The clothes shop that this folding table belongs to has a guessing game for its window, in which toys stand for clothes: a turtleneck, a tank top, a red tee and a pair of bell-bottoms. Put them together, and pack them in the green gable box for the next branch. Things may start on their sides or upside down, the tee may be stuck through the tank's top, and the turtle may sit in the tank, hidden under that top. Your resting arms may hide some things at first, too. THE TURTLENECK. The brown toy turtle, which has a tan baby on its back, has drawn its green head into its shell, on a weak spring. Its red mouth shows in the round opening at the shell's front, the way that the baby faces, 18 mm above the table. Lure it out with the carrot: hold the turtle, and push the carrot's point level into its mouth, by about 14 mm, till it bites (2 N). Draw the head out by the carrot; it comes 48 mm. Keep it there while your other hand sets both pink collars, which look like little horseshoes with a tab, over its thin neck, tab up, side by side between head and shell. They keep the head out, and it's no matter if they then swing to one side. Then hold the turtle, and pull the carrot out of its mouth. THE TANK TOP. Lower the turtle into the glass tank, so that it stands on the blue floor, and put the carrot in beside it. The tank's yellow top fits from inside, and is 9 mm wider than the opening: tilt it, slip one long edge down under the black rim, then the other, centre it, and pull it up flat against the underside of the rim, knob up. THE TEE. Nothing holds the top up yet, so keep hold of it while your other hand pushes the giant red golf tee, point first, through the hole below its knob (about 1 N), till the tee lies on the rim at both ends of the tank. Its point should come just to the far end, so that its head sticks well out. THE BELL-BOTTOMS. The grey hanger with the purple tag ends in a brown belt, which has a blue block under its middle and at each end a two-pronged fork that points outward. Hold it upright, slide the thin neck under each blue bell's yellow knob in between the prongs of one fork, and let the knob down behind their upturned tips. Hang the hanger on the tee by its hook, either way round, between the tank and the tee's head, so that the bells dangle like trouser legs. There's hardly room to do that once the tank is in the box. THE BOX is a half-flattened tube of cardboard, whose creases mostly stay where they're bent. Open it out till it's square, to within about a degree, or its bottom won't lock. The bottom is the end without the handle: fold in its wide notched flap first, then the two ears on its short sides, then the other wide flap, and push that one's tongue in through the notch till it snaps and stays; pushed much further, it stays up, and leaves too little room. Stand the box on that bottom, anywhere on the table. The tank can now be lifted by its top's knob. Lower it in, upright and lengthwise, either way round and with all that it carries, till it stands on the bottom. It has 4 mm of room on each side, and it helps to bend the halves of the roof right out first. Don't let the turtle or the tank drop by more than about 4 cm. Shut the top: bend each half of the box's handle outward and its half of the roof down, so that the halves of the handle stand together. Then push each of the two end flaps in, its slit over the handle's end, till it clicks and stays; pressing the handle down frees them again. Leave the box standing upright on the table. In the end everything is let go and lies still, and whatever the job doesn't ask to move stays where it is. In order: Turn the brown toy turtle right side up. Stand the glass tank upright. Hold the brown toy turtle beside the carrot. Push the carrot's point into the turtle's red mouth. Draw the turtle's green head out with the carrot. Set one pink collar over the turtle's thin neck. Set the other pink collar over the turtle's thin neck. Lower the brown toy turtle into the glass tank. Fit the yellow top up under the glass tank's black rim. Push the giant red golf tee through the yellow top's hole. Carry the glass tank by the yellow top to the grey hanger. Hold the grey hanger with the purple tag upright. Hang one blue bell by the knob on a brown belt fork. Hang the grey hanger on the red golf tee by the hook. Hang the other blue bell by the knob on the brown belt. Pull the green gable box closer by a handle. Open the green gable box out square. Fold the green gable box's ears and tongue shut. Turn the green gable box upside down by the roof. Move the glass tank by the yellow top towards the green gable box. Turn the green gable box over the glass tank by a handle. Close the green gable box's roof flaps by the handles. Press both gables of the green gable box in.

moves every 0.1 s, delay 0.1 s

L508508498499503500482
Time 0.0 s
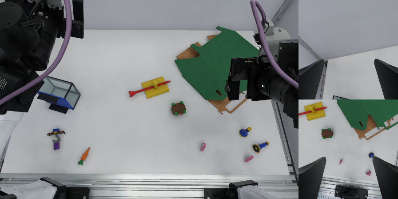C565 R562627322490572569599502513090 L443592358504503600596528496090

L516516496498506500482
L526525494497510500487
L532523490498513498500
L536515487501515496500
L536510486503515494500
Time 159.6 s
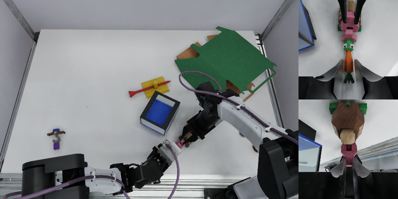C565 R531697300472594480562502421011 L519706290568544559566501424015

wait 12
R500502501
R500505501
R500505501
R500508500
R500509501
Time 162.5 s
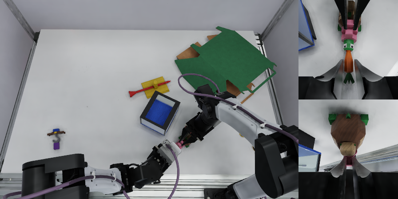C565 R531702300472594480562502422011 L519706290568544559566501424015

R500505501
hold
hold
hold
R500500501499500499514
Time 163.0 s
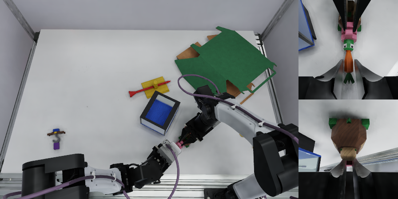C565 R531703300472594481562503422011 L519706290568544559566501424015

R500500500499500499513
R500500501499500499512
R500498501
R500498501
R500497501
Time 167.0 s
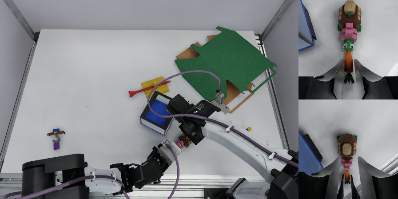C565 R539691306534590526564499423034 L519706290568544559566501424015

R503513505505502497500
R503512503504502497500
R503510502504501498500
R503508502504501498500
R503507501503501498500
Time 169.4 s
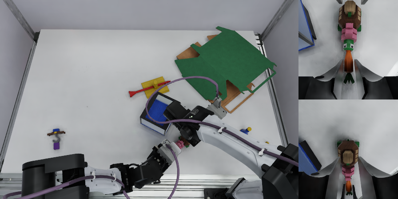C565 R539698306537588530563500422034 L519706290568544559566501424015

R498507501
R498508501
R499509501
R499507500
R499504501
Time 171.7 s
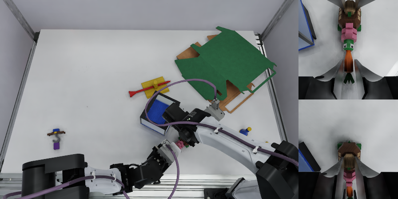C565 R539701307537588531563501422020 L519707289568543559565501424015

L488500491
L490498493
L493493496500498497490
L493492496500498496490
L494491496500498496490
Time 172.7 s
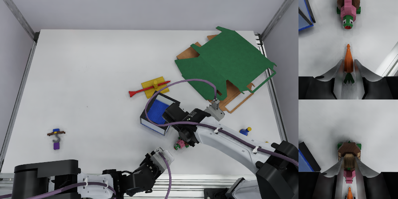C565 R539701307537587531563501422020 L512709284567546558564503424015

L500492501500498496490
L500492501500498497490
L500492501500498497490
L500492501501499497490
L500492501501499497490
L500492501501499497490
L500492501501499497490
L500492501501499497490
L501492501500499497490
L502493501500499497490
L502496501
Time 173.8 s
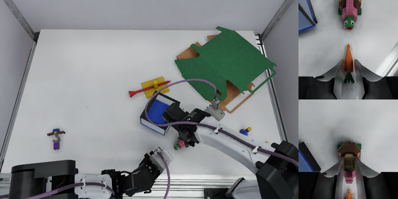C565 R539701307537587532563501422020 L512707284567545559565502424015

L501498501
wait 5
R501491499 L501489500
R501481499 L501479500
R501465502499499499490 L491468504
R501449505499498499490 L482464507501498501490
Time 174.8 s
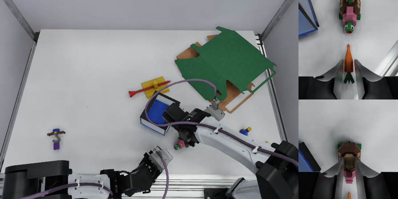C565 R540700306539587530563499422020 L512699284569541559566498424015

R498437514501495499490 L469474512501497504490
R497433521503492499490 L458489515501497508490
R500436521502489497490 L449505519500496512490
R506438520502488494490 L449511521498496514490
R508439521502488493490 L454509522497496513490
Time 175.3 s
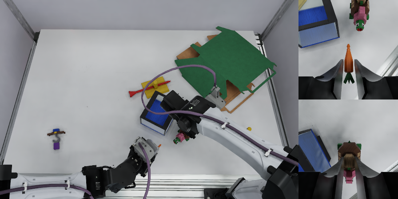C565 R536682312536587535569501428020 L498688291565538566572497430015

R508441522502488492490 L458507522496496512490
R501446525501487492490 L463509525493495512490
R495451527500486493490 L467511528490495513490
R491455528499485494490 L471510530488494513490
R482467526499486497490 L479502532487494510490
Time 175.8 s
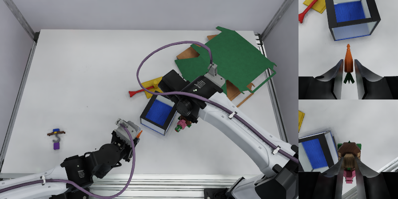C565 R532667322534585540579497438020 L484687305551547571582498442015

R475478525499487499490 L485496533487494507490
R469487523498488501490 L487498532487494507490
R466494521498489503490 L485501532485493508490
R461495518498489506490 L485501533484493508490
R460495514498489508490 L485500532485492507490
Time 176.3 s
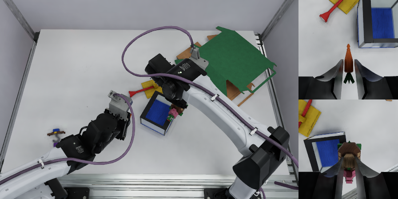C565 R523668329533586539584493445020 L477683319539557572589497454015

R467496512499491508490 L485500533484491506490
R476498509500493508490 L484501532484491505490
R482499508501495507490 L484501532484491505490
R486500507502496507490 L483500533484490504490
R489504506502496505490 L483500532483490504490
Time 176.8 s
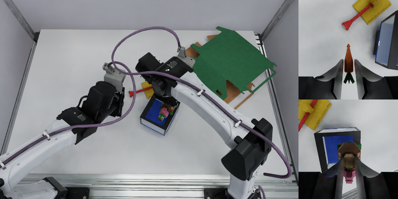C565 R517672331527588539586495450020 L470680335525567570595496470015

R491507504501496504490 L483500531483490504490
R491500504501496505490 L482501531483489504490
R490494505502496505490 L481502530483489504490
R490490505503497505490 L481503529483489504490
R491490504502497505490 L481503526483489504490
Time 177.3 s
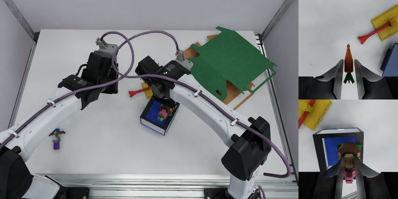C565 R516676331527588539587495450020 L464676352512576564599496487015

R492490503502497504490 L482504521483490504490
R493490503502497504490 L484506516484492503490
R493490503502497504490 L486507511486493503490
R493490503502497504490 L487508506487494503490
R493490503501497504490 L490508503488495503490
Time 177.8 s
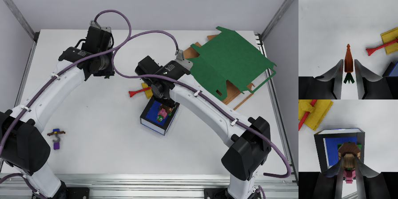C565 R516676332527588539587495450020 L459674363503583556600497499015

R493489503501497504490 L491507502489496502490
R494489503502497504490 L491507502490496502490
R494489503502498504490 L490508502491496502490
R494489503502498504490 L491508503491497502490
R494489503502498504490 L491508503492497502490
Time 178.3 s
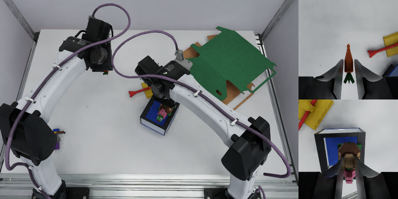C565 R516676332527588539587495451020 L457673366500585552600498503015

R494489503502498504490 L492508502492497502490
R494489503502498504490 L493508499493498502490
R494489503502498504490 L494508497494499502490
R494490503502498504490 L494509496494499502490
R495489503502498504490 L495508497495499501490
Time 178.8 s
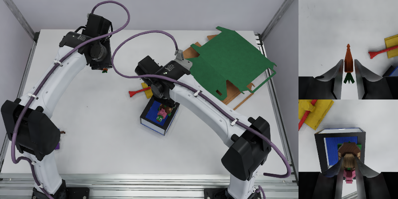C565 R516676332526588539587495452020 L457673366499586551600498505015

R495490503502499504490 L495508498495499501490
R495490503502499504490 L495508498495499501490
R495490503502499504490 L495508498495499501490
R495490503502499504490 L495508498495499501490
R495490503502499504490 L495508498495499501490
R495489503502500504490 L495508498495499501490
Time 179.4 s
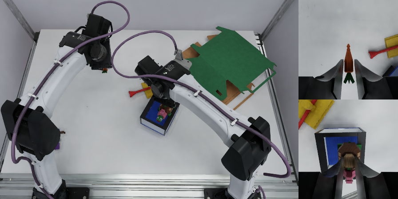C565 R516676332526588539588495453020 L456674366499587550600499505015

R495489503502500504490 L496507498495500501490
R495490503502500504490 L498505498497500501490
R495490503502500504490 L500502498
R495490503502500504490 L501500498
R495490503502500504490 L502499498
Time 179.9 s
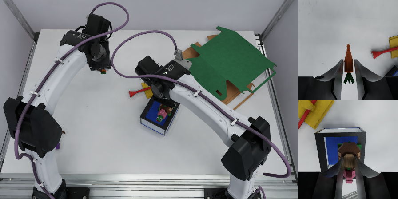C565 R515676332526588539588495453020 L455675366497588547600500506015

R495490503502500504490 L502499498
R495490503502500504490 L502499498
R497490503502500503490 L502499498
R499492503 L502499498
R501494502 L501499499
R502496501
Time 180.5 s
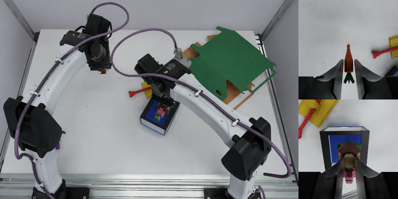C565 R514675332523589539588498453020 L455675366497588547600500506015

R502496501
R502496501
R502496501
R502496501
R502496501
R502496501
R502496501
R502497501
R503498500
R503498500
R503498500
R499500505
R495503510501499501490
R496511508500499500490
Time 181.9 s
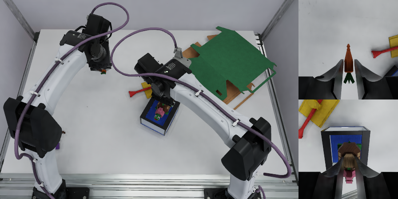C565 R513673333521589541588501453020 L455675366497588547600500506015

R499523504
R501529501497499498490
R503532499497500497490
R504531498497500497490
R503530498
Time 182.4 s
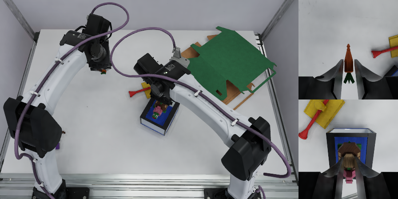C565 R512677334520589542589502454020 L455675366497588547600500506015

R505531498
R506531498
R506531497
R507529497
R507528496
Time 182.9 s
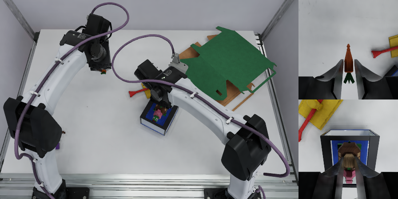C565 R512684334521589541589501454020 L455675366497588547600500506015

R507526496
R506523497
R506521498
R505519498
R506518497498500498490
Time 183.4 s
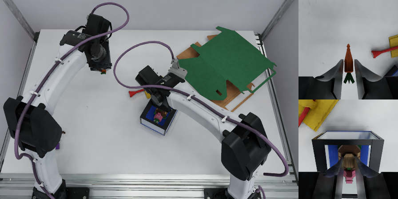C565 R512690333520589541589501454020 L455675366497588547600500506015

R506517497497500498490
R506513496498500498490
R506510496
R506511495
R507511495498500498490
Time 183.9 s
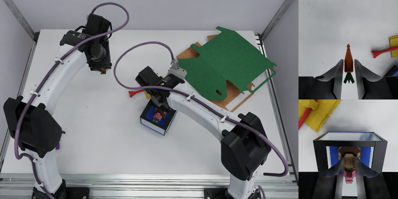C565 R512691334519588542589502454020 L455675366497588547600500506015

R507511495498500498490
R507511495498500498490
R507511494498500497490
R508511494498500497490
R507509494498500497490
R506506497
R505506497
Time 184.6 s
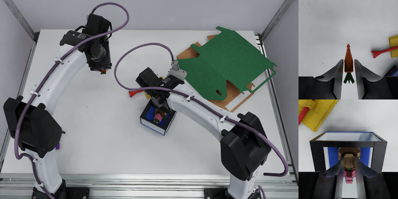C565 R513692333520589542589501454020 L455675366497588547600500506015

R506506497
R505506497
R505506497
R505506497
R506506497
R506506497
R505505497
R504504498
R504504498
R504504498
R504504498
R504504498
R504504498
R504503498
R503501499
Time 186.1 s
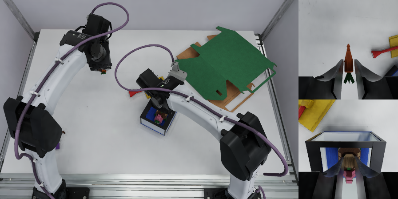C565 R513693332521589541589500454020 L455675366497588547600500506015

hold
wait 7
R501499501500500500514
R501499501500500500508
R501499501500500500507
hold
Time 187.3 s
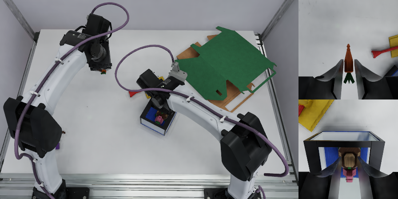C565 R513692332520589541589501455028 L455675366497588547600500506015

R501504501
R501505500
R501504500
R500504500
R501505500
R501504500
R501505500
R501505500
R500505500
R500505500
R501504500
R501504500
R500504500
R500505500
R501505500
R500505500
R501498500
R503491501
R501482501
R499473502
R496463503
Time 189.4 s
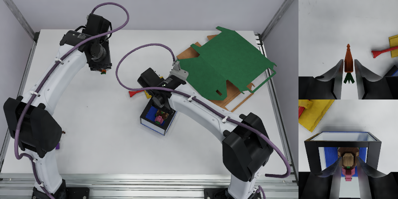C565 R514690333521589541589500454028 L455675366497588547600500506015

R497460501
R499461501497498498500
R501463502496495497500
R499477511495488497514
R498495519494481496514
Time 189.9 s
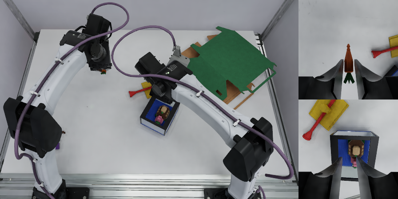C565 R511670338515587548591506459036 L455675366497588547600500506015

R496513525492475495511
R490521529491471496500
R483522533494469499500
R478520536497468502500
R476523537500468503500
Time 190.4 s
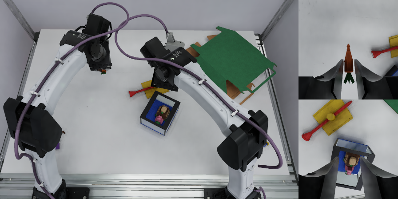C565 R513673347509589545599498484041 L455675366497588547600500506015

R475527539502468503500
R474532540504468503500
R475533539505470503500
R478531530503475503500
R480533524502479502500
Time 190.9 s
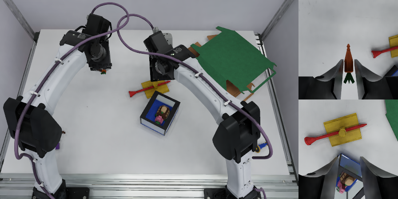C565 R509679360493586551599499515041 L455675366497588547600500506015

R482534519500482502500
R483534516500484502500
R485533513499486502500
R487532509498490502500
R488530506498492502500
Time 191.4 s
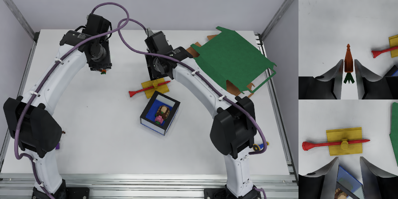C565 R507684365486584552595497530041 L455675366497588547600500506015

R489530504497495503500
R490531502496496503500
R490531502496496503500
R490530502496496503500
R490528501496497503500
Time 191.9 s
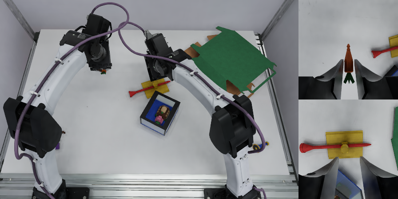C565 R507688366485584552594497533041 L455675366497588547600500506015

R490525501496497503500
R490523501496497503500
R491522500496497503500
R491523500496497502500
R491523500496498502500
